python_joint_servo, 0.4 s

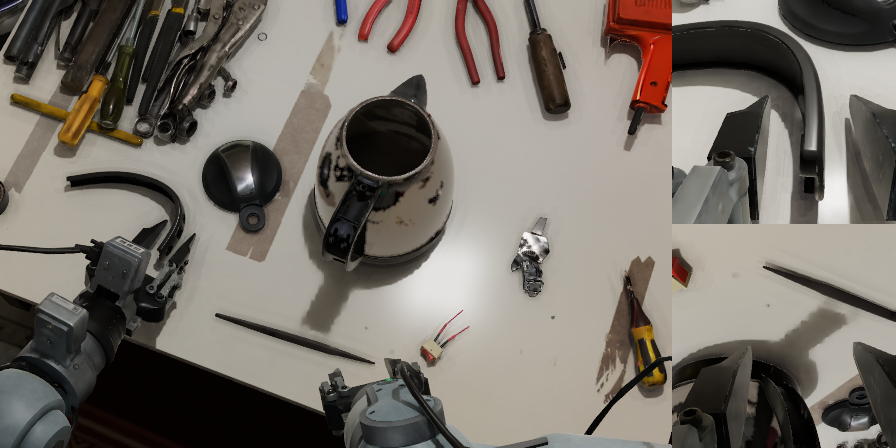R joints 27 55 -78 128 -47 11 -68, 396 -9 99, 46 21 -86, -42 91 -1, 46. L joints 77 -57 -22 -110 -31 25 -5, 520 224 14, 86 -21 -47, -24 -97 0, 34. Camera 157 -35 1103, 35 8 -93, 22 -98 0
right.servo_j([0.473, 0.953, -1.354, 2.226, -0.822, 0.199, -1.186])
right.gripper.move(0.046)
left.servo_j([1.347, -0.990, -0.378, -1.921, -0.536, 0.444, -0.085])
left.gripper.move(0.034)

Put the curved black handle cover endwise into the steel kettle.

left.servo_j([1.347, -0.991, -0.378, -1.921, -0.534, 0.444, -0.085])
left.gripper.move(0.000)
